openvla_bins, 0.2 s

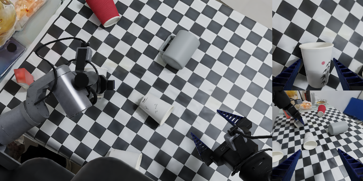R 193 91 940, -59 -58 56, 76 -63 16, 96. L -130 -27 1105, 13 -14 98, 99 2 -13, 85. Camera 1100, 0 -23 -97

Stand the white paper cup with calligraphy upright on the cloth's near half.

128 128 128 128 128 128 236 128 128 128 101 128 132 210
